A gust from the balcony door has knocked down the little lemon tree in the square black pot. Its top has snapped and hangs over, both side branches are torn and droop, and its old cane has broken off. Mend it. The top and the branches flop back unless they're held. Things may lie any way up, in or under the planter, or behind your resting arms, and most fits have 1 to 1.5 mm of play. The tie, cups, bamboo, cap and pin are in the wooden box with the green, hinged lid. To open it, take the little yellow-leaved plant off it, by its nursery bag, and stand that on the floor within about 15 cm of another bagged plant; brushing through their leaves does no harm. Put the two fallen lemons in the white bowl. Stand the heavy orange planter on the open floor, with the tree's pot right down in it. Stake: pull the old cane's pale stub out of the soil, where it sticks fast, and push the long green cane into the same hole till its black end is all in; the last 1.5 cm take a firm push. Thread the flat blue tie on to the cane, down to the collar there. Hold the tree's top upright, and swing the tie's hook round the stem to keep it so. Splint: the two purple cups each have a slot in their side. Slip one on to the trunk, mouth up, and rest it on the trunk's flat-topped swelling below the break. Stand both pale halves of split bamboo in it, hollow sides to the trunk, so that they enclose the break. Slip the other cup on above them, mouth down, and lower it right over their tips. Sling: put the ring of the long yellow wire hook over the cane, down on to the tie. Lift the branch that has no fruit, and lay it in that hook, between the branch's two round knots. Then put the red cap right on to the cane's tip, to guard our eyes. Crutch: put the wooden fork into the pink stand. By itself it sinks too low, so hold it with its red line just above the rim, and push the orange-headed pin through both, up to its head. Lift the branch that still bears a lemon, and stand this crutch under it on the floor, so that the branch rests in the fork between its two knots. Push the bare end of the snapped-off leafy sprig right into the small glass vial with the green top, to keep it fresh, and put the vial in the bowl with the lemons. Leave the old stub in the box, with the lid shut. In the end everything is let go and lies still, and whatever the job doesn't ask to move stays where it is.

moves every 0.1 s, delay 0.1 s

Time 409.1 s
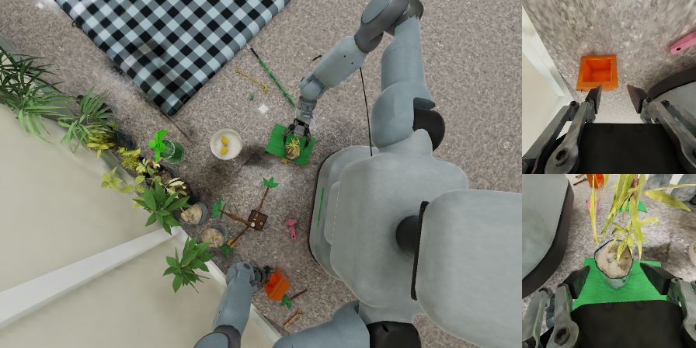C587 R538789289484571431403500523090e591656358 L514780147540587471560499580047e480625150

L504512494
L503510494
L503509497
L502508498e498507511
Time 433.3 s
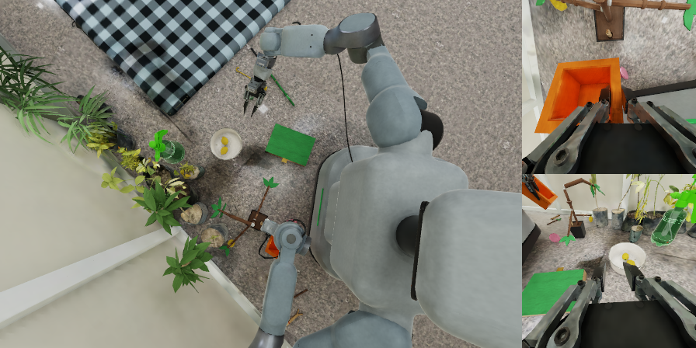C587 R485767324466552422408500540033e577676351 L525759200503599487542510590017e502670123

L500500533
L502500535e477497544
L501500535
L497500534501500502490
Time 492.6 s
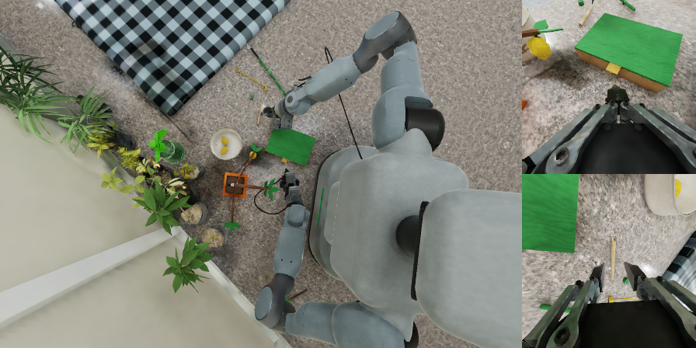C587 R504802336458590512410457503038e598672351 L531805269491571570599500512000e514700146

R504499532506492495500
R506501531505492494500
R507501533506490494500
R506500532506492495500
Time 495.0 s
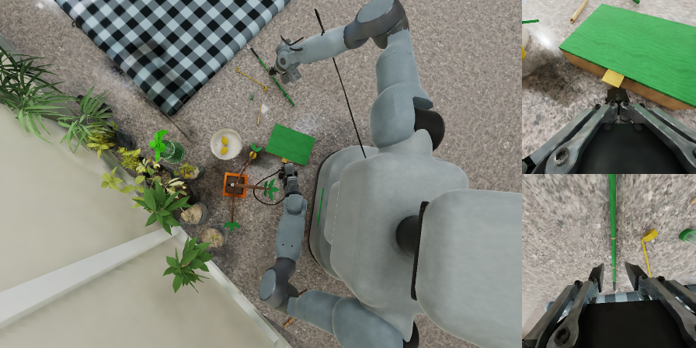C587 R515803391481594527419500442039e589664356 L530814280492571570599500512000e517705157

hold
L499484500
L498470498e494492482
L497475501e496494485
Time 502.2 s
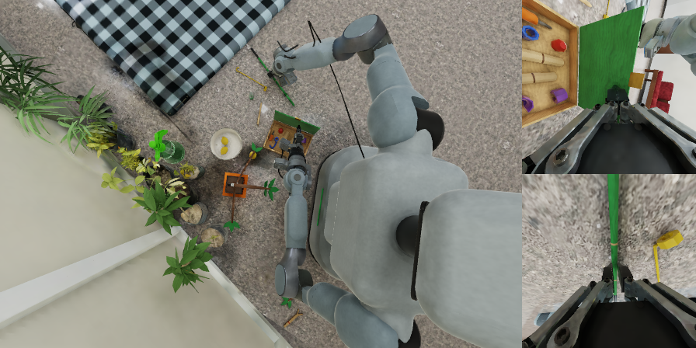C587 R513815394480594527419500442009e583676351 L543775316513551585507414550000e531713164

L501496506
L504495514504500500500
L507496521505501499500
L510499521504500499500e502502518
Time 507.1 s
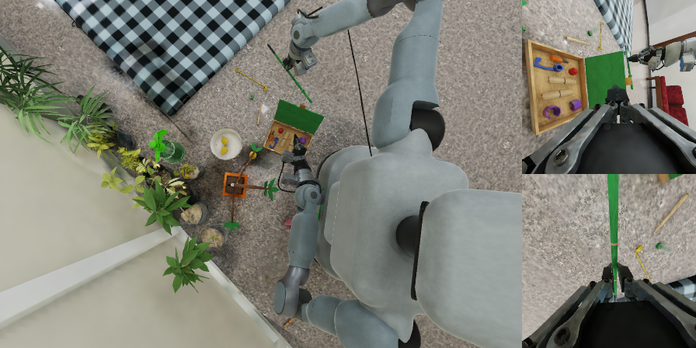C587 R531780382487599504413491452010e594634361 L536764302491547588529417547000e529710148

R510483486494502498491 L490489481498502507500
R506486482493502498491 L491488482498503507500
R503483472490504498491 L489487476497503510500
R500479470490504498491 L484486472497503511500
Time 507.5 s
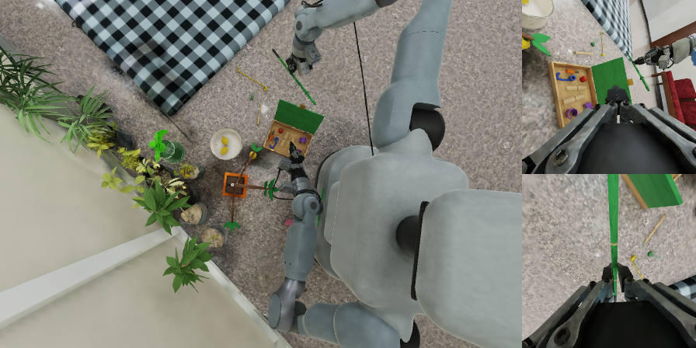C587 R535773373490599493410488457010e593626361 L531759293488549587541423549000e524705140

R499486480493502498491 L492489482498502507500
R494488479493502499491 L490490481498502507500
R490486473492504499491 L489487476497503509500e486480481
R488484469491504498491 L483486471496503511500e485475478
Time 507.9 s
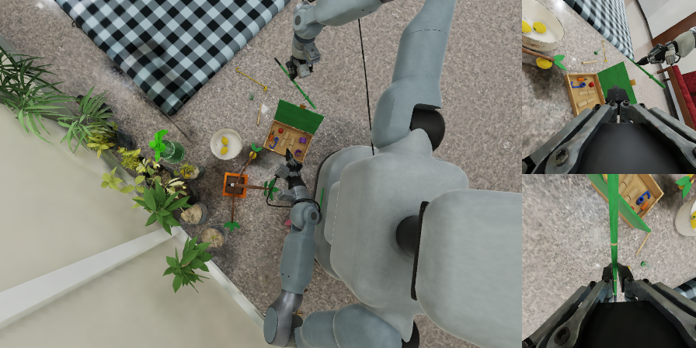C587 R534767363493598481408486463010e593622361 L526754284485550585552431550000e521699133

R491489479493502499491 L490488482498503508500
R489490478493502500491 L491490481498502508500
R489488472492504498491e497501501 L488488476497503510500
R485486467491504498491 L485486472497503510500
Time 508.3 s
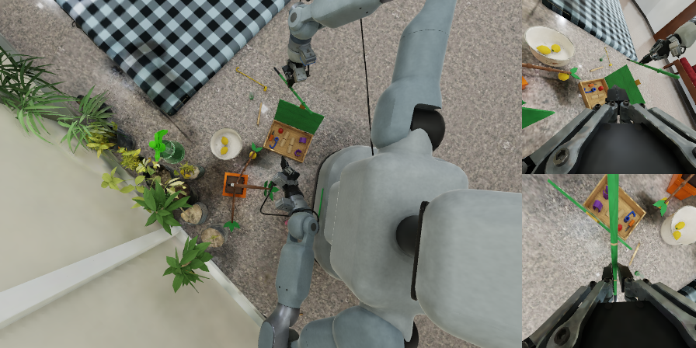C587 R531762352494595470406485469010e594623361 L521749275482550584563440549000e517691126

R491491477493502499491 L489489481498502507500
R492491477493502499491 L491490481498502507500
R491488472491503498491 L488487476497503510500
R486486467490503499491 L484486472497503511500
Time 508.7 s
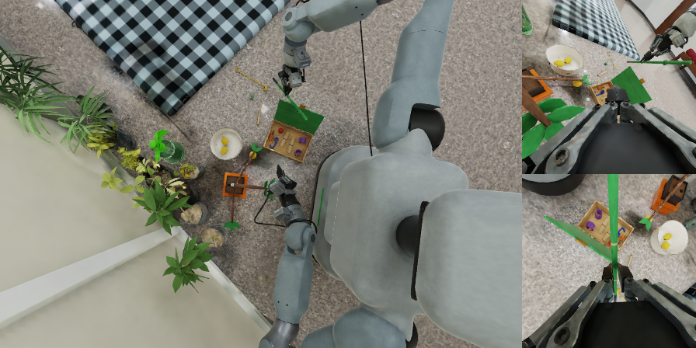C587 R527758341495591460404484476010e593624361 L516744267478551584572451549000e516683118

R489490478494502499491 L490489481498502507500
R490490478494503499491 L490490481498502507500
R488487471491504499491 L488487476497502509500
R487486467490504499491 L484487472497502510500
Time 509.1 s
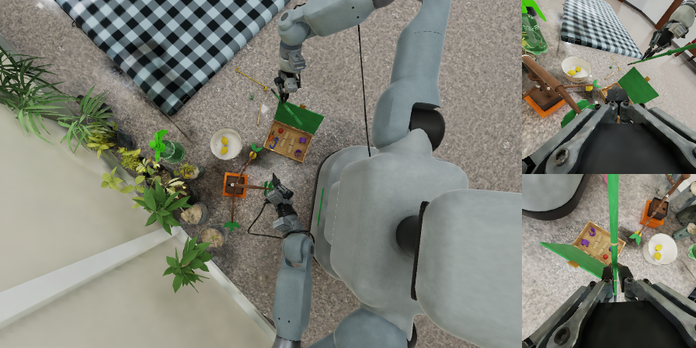C587 R523753330495586450403484482010e593628361 L511739258475550583580462547000e517675110

R490491478494502499491 L490490482498502507500
R490491478494502499491 L488497482497502507500
R486488472491504498492 L485498478497502509500
R485487467490504498491 L480501473497501510500
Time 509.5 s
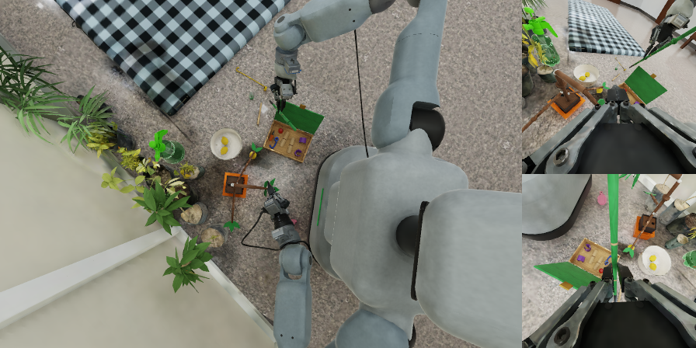C587 R519749319495580440402485488010e594632361 L506736250472550582585474545000e520667103

R489491478494503500491 L487501483498501506500
R488492479494502500491 L486512487498500504500e499492498
R485490473492503498491 L483520488498501505500
R481489468491504498491 L480527486497501506500
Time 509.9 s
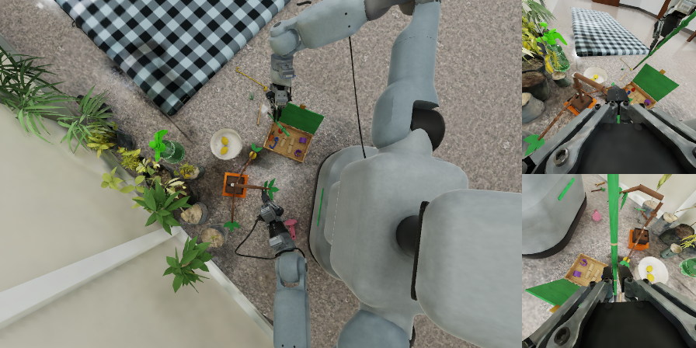C587 R515745309494573432401486494010e594639361 L500737243468548582588483544000e522662100

R486492479494503500491 L485518491499500504500
R486494478494502500491 L488522494499499502500
R482494473493503499492e499533494 L488530497
R479493469492503499491e497538492 L486536496499499501500
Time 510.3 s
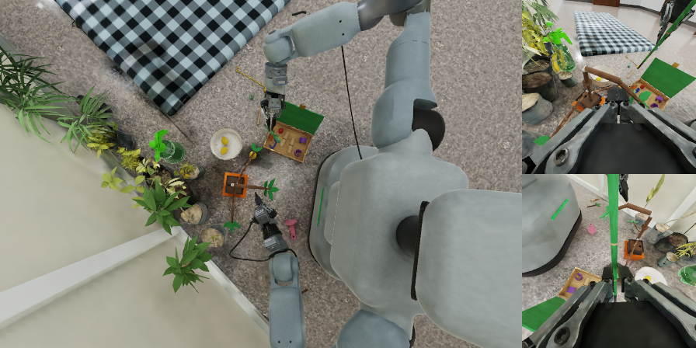C587 R509743298493566426401488499010e593648360 L494746241466548581589488544000e521664101

R485494480494503499491 L489526496
R484496481495502499491 L493527497498500501500
R479497476494503499491 L492531499498500502500
R476497470493503499491 L491537498
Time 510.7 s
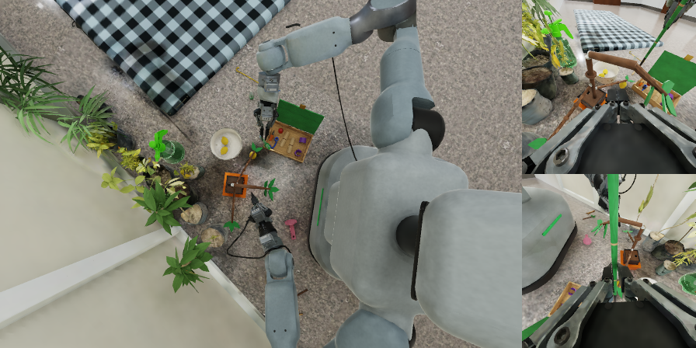C587 R502741288491560420401490504010e591660357 L490756241465548581589491544000e518669105

R485498481495502499492 L493528497
R483499482495502499491 L496528499498499502500
R478501478495502498492 L498532502498500503500
R475501472494502499491 L500538502497500502500
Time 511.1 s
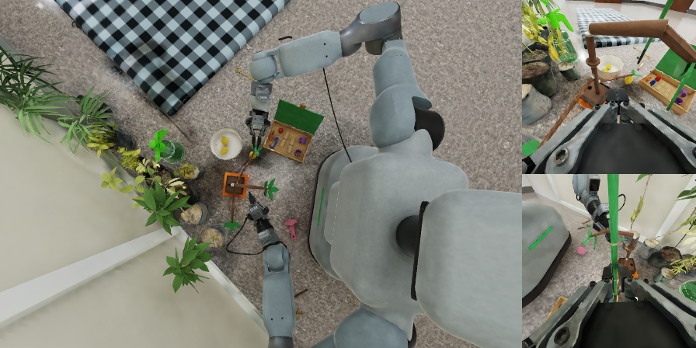C587 R494741278489553416401492508010e587671353 L487768242463548580589494545000e517675111

R482501483496502499491 L498528499
R482503484497502499491 L500527500498500501500
R477504480496502499491 L500532502498500502500
R474504474494502499491 L501538502497500502500e495518522
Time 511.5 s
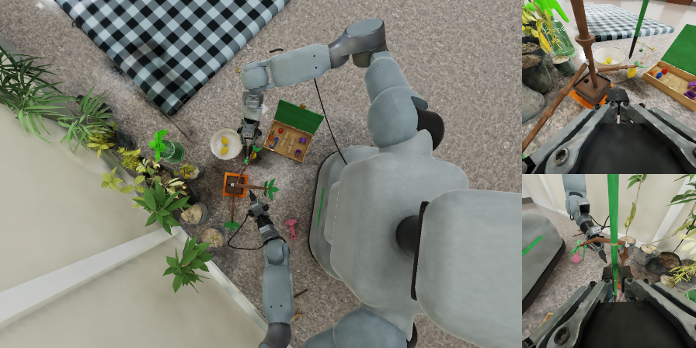C587 R485741270487548413401494511010e581680349 L487779243462549579589497545000e516681116

R482503483497501499491 L501528500497500501500e496512516
R482503484497501499491e482509492 L500513497
R477504480496502499491e478512489 L498504497
R475505476495502498491 L499502498
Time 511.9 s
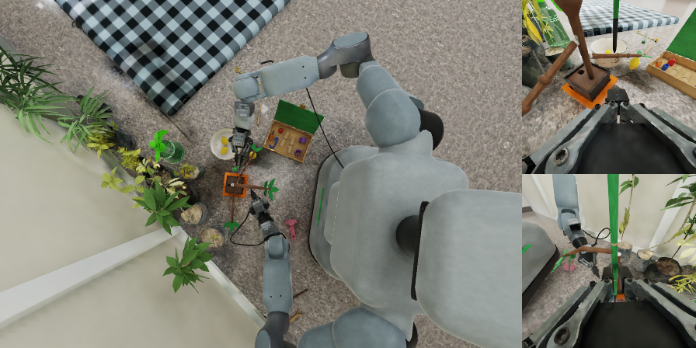C587 R477743261486543411401495513010e573687344 L488787244462550578590499544000e515685122

R482504484497501498491 L500501498
R485503488497501499491 L500501499
R486503488497501499491
R487503487
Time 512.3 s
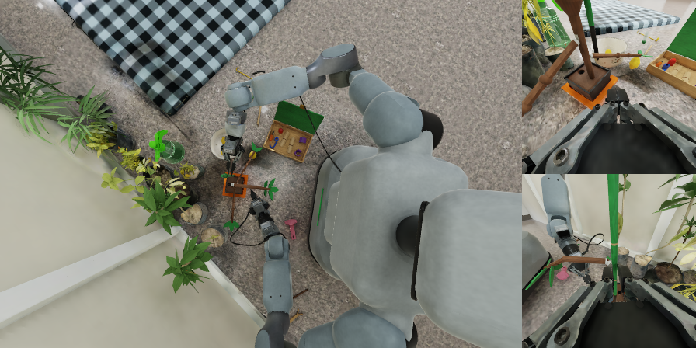C587 R469744254485538409401498515010e566692338 L488788244462550578590500544000e515685122

R489502491498501500491
R491501493
R493502494499501499491
R494501495
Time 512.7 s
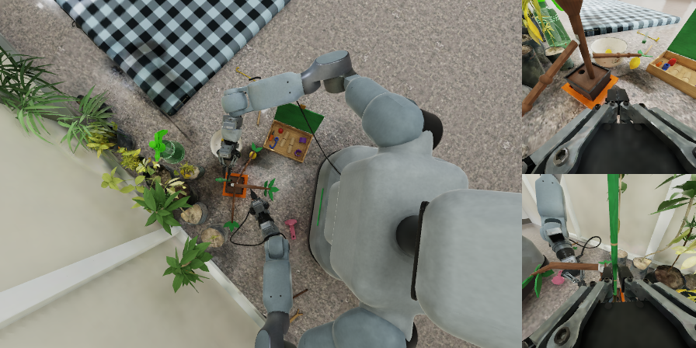C587 R465745250484536408401498516010e563694335 L488788244462550577590500544000e515686122

R494501495499501499491
R494501495
R495501495e493499499
R496501497e495497501
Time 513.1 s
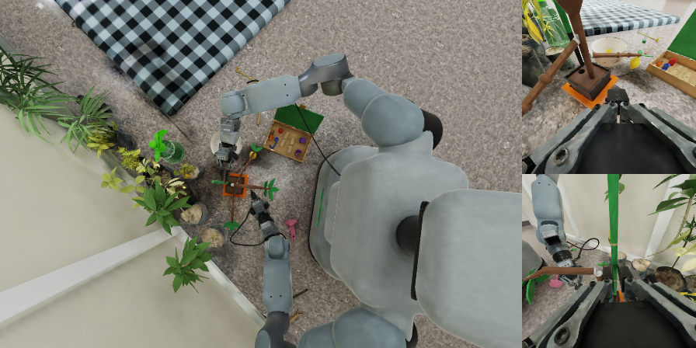C587 R463745248484535408401499517010e561695333 L488788244462550577590500545000e515686122

R498501499
hold
hold
hold
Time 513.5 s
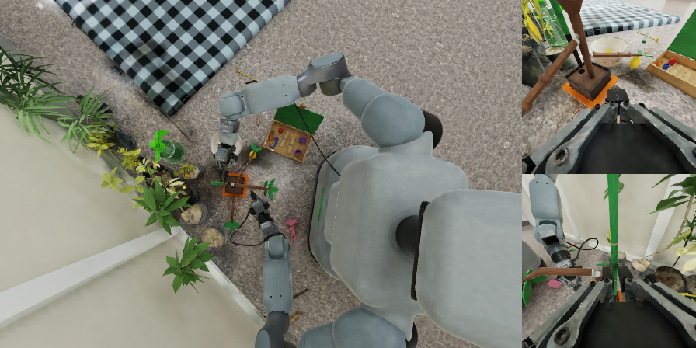C587 R462745247484535408401500517010e560695333 L488788244462551577590500545000e515686122

hold
R498501499499500499491
R496503498
R496504497499499498491
R499503499
hold
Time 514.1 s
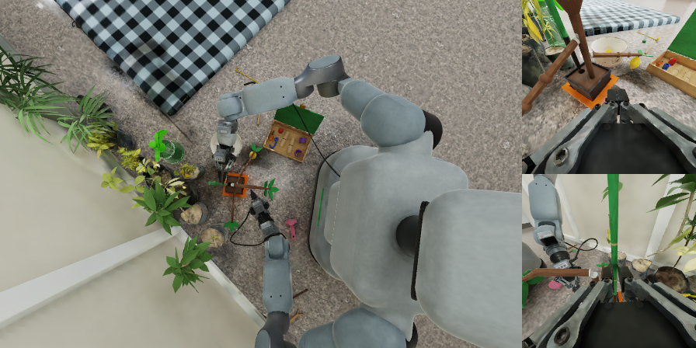C587 R461746247485534407401501517010e558695332 L488788244462551577590500545000e515686122

hold
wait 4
R500505500
R500508500
R500507499
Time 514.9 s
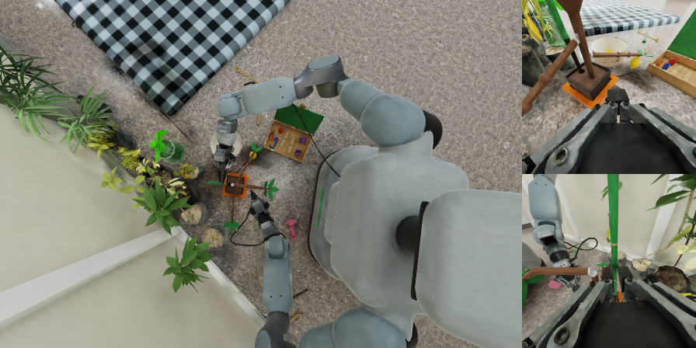C587 R461747247485534407401502516010e557696332 L488788244462551577590500545000e515686122

R500507500
R501507500
R501507500
R501507499
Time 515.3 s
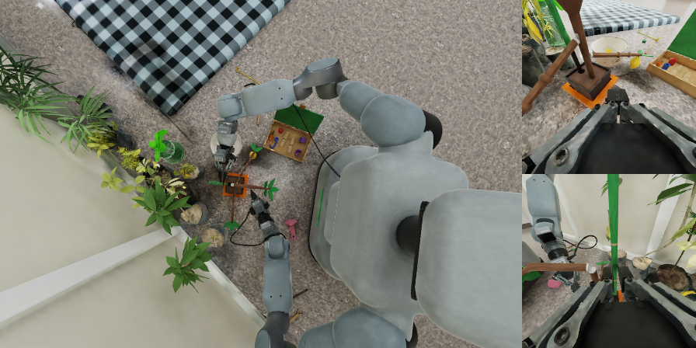C587 R461750247485534407401502516010e557696331 L488788244462551577590500545000e515686122

R501508499
R501507499e498498502
R501504500e498497503
hold
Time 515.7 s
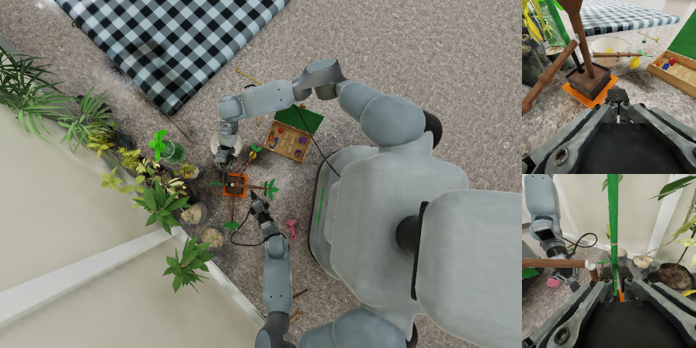C587 R461752247485534407401502516010e556696330 L488788244462551577590500545000e515686122

hold
hold
R500509500
R501515499501500501491
R502516498
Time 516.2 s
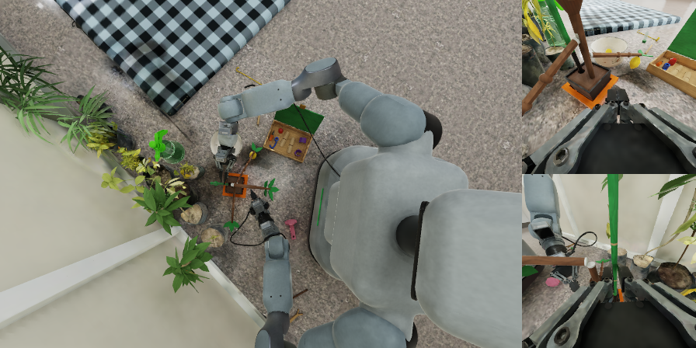C587 R461754247485534407401501516010e556696330 L488788244462551577590500545000e515686122

R501510499
R501509500
R501509499
R501509499
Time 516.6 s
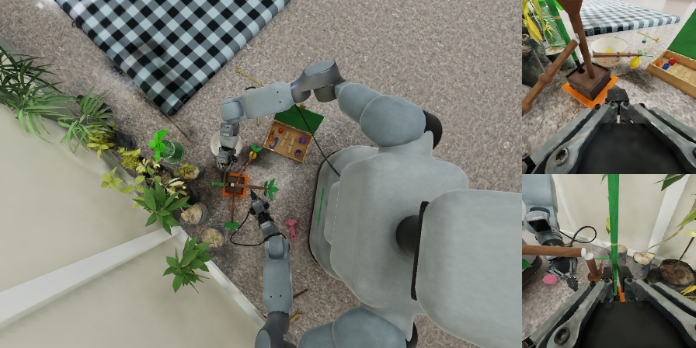C587 R461758247485535407401501516009e555697329 L488788244462551577590500545000e515686122

R501508499
R501508499
R501508499
R501506499
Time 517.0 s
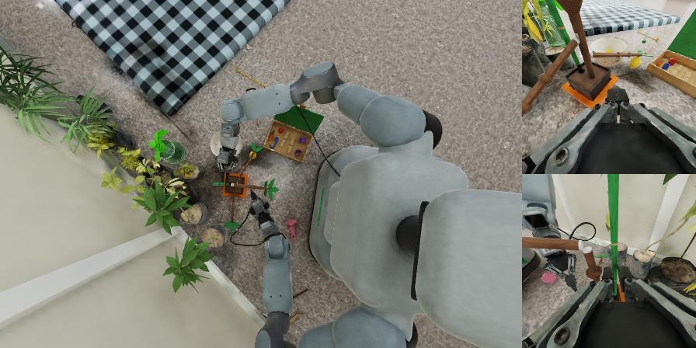C587 R461761247485535407401501516009e555698328 L488788244462551577590500545000e515686122

R501503499
hold
hold
hold
R502503499500493500492
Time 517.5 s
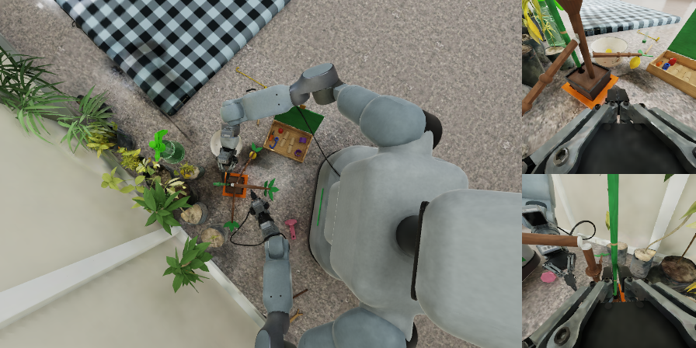C587 R462762247485535408401501516010e554698327 L488788244462551577590500545000e515686122

R503505500500486500492
R499506501500498500492
R498507503501513499492
R504507503501517499492e541501520
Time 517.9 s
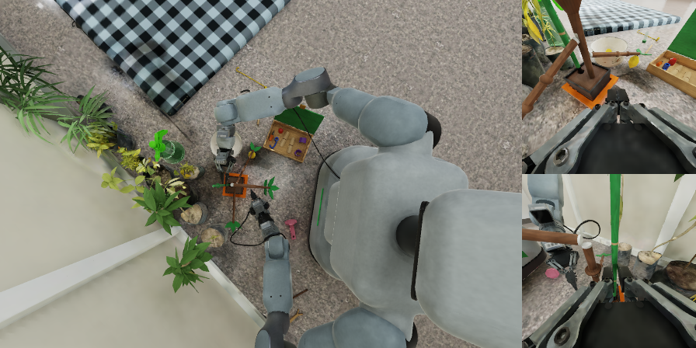C587 R461762246489534407401500511009e549698324 L488788244462551577590500545000e515686122

R507507501501516499492
R508508500501502499492
R509509500501488499492
R503510502501483499492
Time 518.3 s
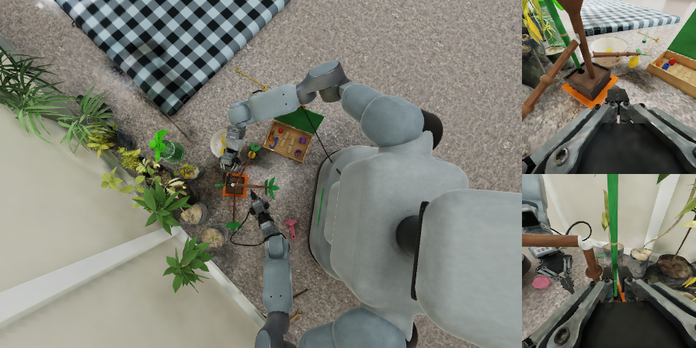C587 R462763246479533408402499522009e558698329 L488788244462551577590500545000e515686122

R503511503501484498492
R502511504502498498492
R502511504503512498492
R507510503502509498492
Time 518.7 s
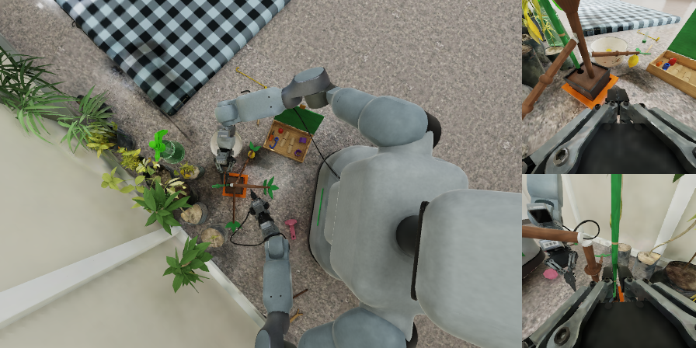C587 R461763246488533406401499512009e548698324 L488788244462551577590500545000e515686122

R510509501
R506509502
R506509502
R506509503
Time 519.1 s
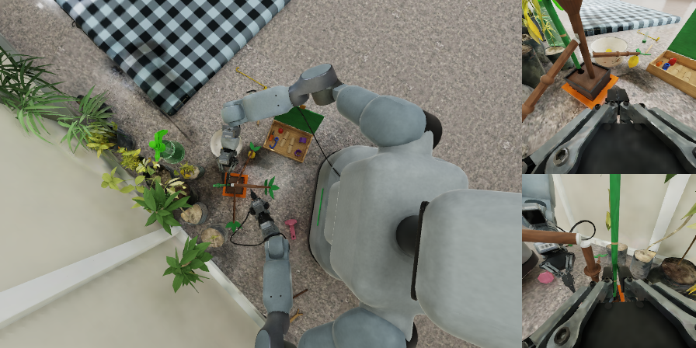C587 R461763246484533407401499517009e554698327 L488788244462551577590500545000e515686122

R505509503
R505509502
R505509502
R505509503
R506509503
R505509502
R505509502
R505509503
R503504501501500499492
R501499499500500500492
R501500500500500500520
R501501500500500500520
R500501500500500500516
R500500501500500500505
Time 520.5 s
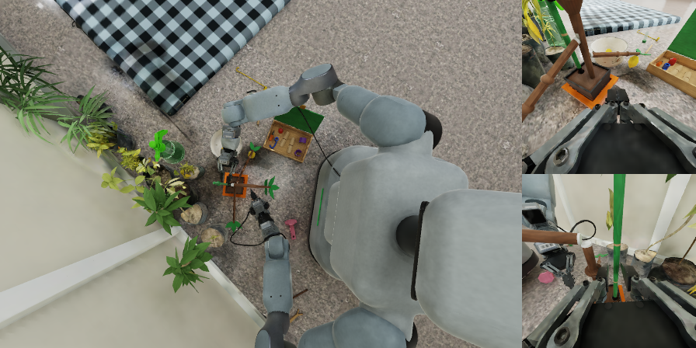C587 R462763246484533407401499516025e554698327 L488788244462551577590500545000e515686122

hold
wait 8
R499499502
R498499504
R498499503500500500473
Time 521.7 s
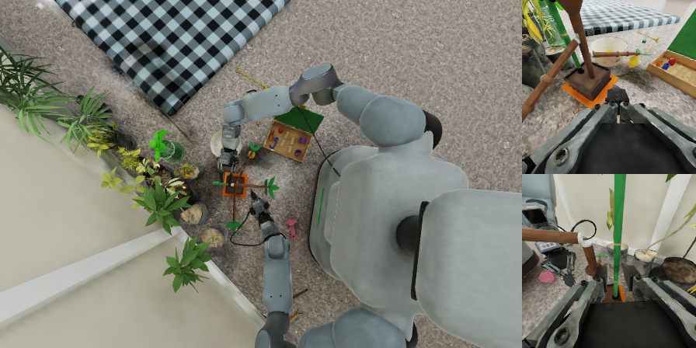C587 R462763246485533407401499516027e554698327 L488788244462551577590500545000e515686122

R498499501500500500473
R498499500500500500483
R499499500500500500492
R499499500500500500492
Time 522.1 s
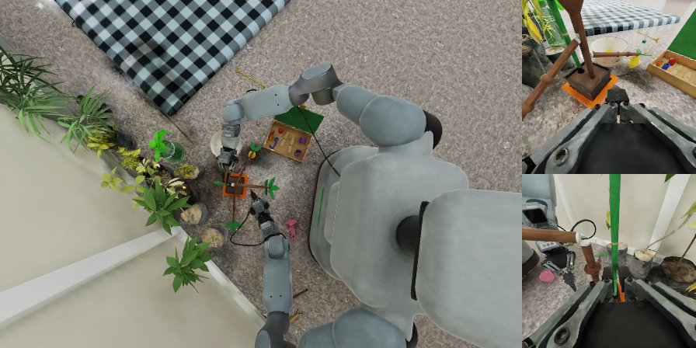C587 R462763247485533407401499516010e554698327 L488788244462551577590500545000e515686122

R499499500500500500492
hold
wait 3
R500502500500493500492
R501504500500486500492
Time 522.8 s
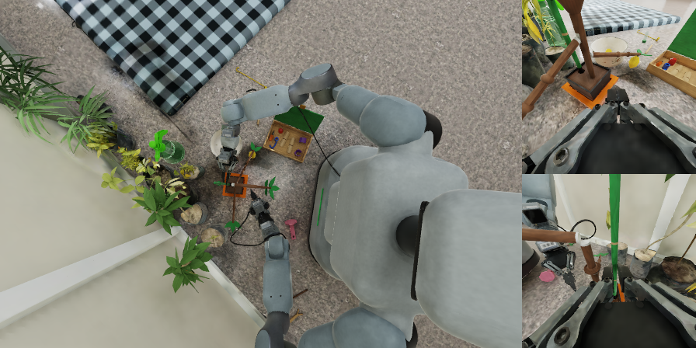C587 R462763247487533407401499514010e553698327 L488788244462551577590500545000e515686122

R498505500500499500492
R497505501500513500492
R504505501500516500492
R505506499501516499492e538501517
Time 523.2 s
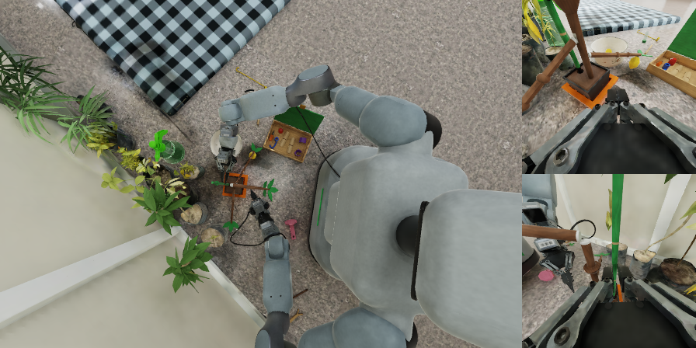C587 R460763247483532407402498517010e552698326 L488788244462551577590500545000e515686122

R506507499501502499492e506499504
R508507499500487499492
R502508501501484499492
R501509503501485499492
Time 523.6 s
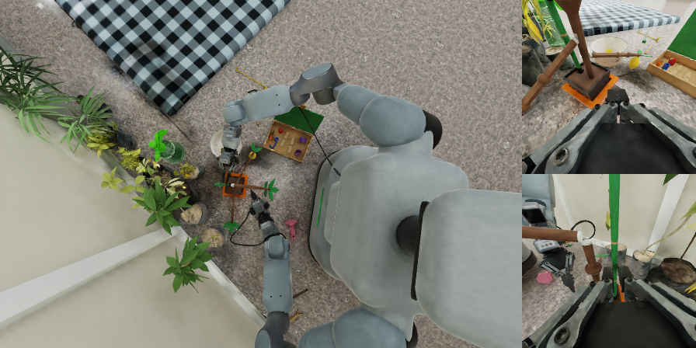C587 R462763246486532406401498515010e554698327 L488788244462551577590500545000e515686122

R500509503501498499492
R499509503502512498492
R506507502502509498491
R508507500
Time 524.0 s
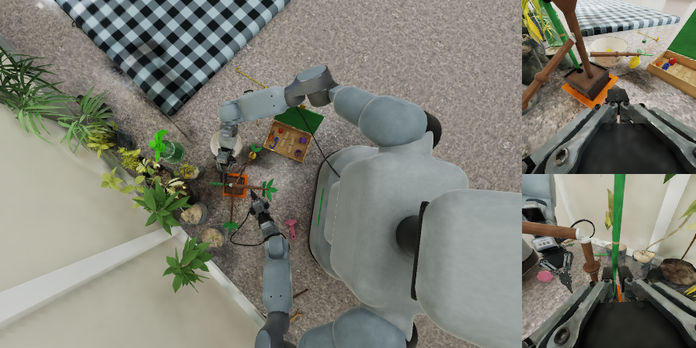C587 R460764246485532406401498515010e550698325 L488788244462551577590500545000e515686122

R504507501
R504507501
R504507501
R504507501
R504507501
R504507501
R504506501
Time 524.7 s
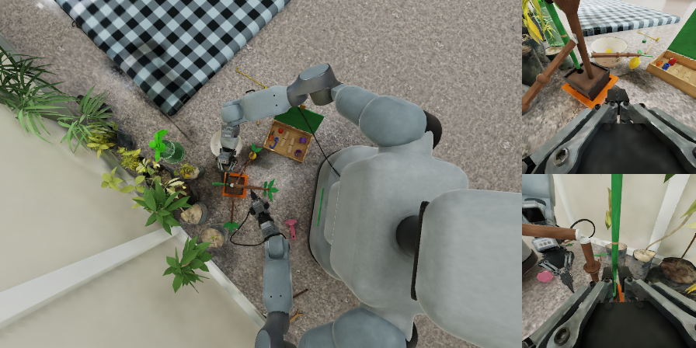C587 R461764246484533407401498516010e552698326 L488788244462551577590500545000e515686122

R503504501
R502503501
R502503501
R502503501
R502503501
R502503501
R501503501
R501503501
R502503501
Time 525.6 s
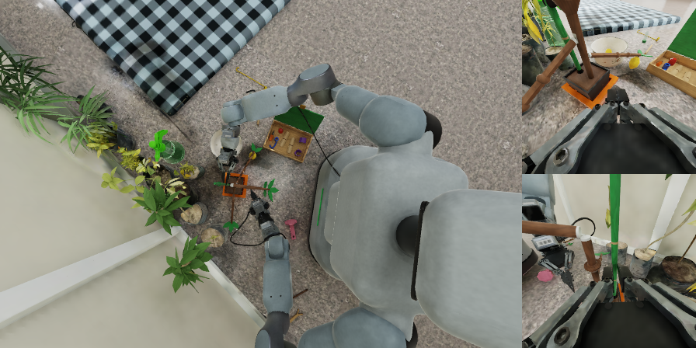C587 R461765247484533407401499516009e551698326 L488788244462551577590500545000e515686122

R502502500
R501502500
R501502500
R501502500
R501502500
R501501500
R501501500
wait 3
R502503500500493500492
R502505500499486500492
R499506500500498500492
R498506501501512499492
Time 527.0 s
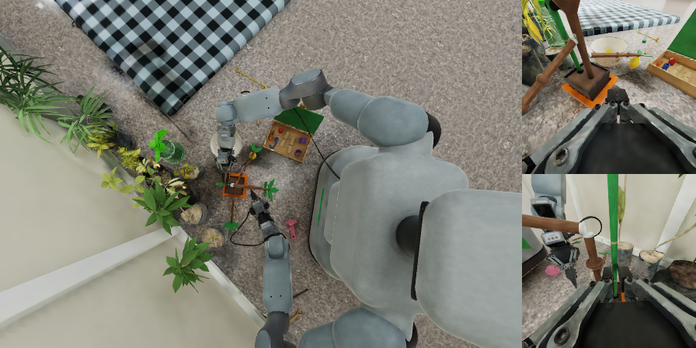C587 R461765246493532406400498507010e547698323 L488788244462551577590500545000e515686122

R505506501501516500492
R506506499501516500492
R507506500500501499492
R508506500500487499492
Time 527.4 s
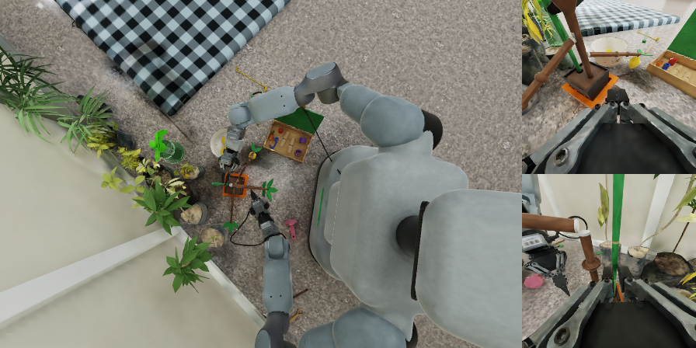C587 R461766246475532409403498525010e556699327 L488788244462551577590500545000e515686122

R500506502501484499492
R500507501501484499492
R500507502501498499492
R499507502501512499492
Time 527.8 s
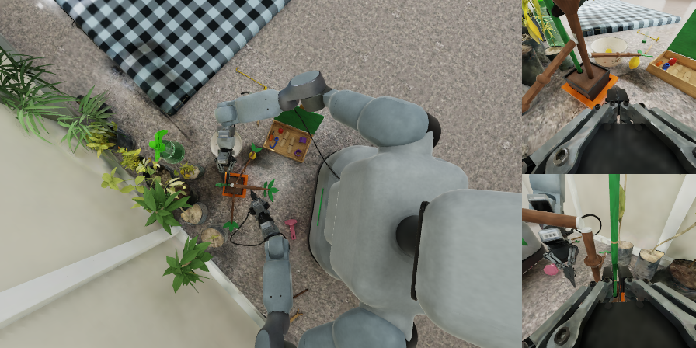C587 R461767246493532406400498507009e546698322 L488788244462551577590500545000e515686122

R505506502501516499492
R506506501501516499492e540500521
R507506501501502499492
R508506500501488498492
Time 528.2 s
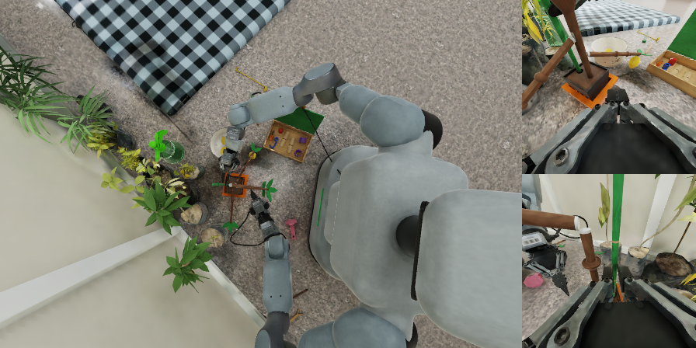C587 R461767246476532408403498525010e555699327 L488788244462551577590500545000e515686122

R502506502501484499492
R502506503501484499492
R501506502501498499492
R500506502501512499492
